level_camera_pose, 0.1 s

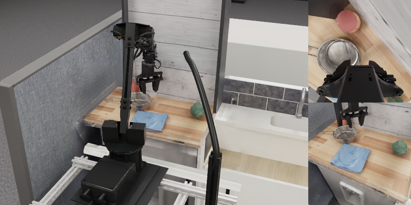R -17 620 1243, -1 100 1, 90 1 44, 36. Camera 678, 0 48 88, 100 0 0
R496655561499600501590501544036

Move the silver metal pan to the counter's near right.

R495661560500600500588500547035
